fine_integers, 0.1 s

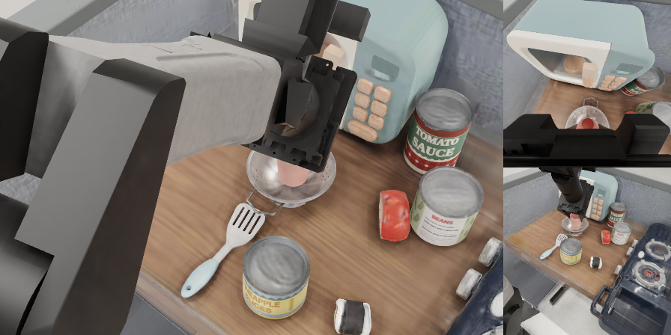R 372 106 60, 61 17 -77, 27 -96 0, 40. Camera 8 -142 615, 46 39 -80, 64 -77 0
37226,10556,6047,-28450,-3876,-10179,4035

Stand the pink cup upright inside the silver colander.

36711,10455,5521,-28537,-3885,-9969,3854
